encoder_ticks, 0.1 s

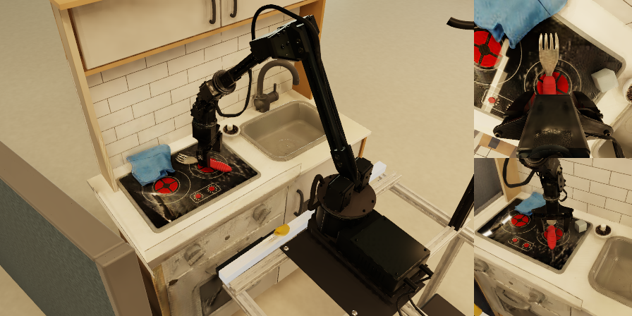R joints 10 31 16 3 42 -23, 336 58 34, 2 1 -100, 51 -86 0, 54. Camera -286 446 660, 60 -45 -66, -60 -80 0
2162,2395,2234,2078,2528,1789,54

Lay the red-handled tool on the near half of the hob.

2161,2426,2229,2084,2517,1781,51
